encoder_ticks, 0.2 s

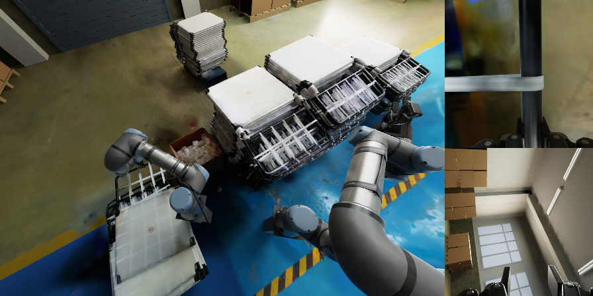R joints -120 -75 -115 -150 -108 100, 452 -609 1111, 93 -18 32, -33 0 94, 43. L joints -17 -159 -77 -35 91 -49, 330 931 329, -2 -1 -100, 85 52 -3, 19. Camera -116 -2 1587, 49 14 -86, 15 -99 -8
684,1195,740,339,821,3182,43,1853,236,1174,1649,3085,1491,19

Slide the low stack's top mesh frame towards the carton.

684,1195,740,339,821,3182,42,1850,225,1182,1654,3082,1493,0
